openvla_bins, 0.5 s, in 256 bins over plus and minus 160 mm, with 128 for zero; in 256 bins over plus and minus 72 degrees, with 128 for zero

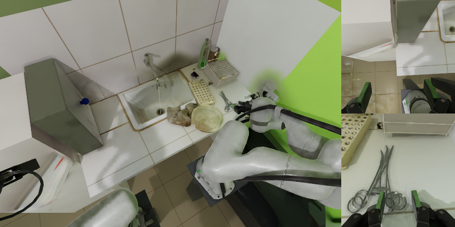R 449 -63 1133, -37 -33 87, 89 -40 23, 49. L -418 161 456, -24 6 97, 88 -41 24, 91. Camera 961, 0 -51 -86

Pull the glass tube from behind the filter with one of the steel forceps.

127 128 128 128 128 128 138 128 128 128 128 128 128 255
